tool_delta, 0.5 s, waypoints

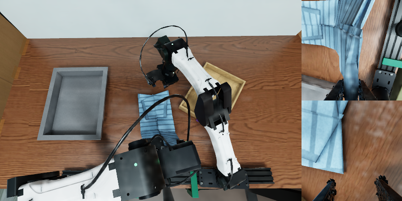R 45 729 361, -16 98 -8, -38 1 93, 36. L -2 532 26, 6 97 22, 10 21 -97, 12. Camera 799, -3 94 35, 100 3 0

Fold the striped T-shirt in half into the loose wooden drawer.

R501478533500499503499 L500500500500500500488
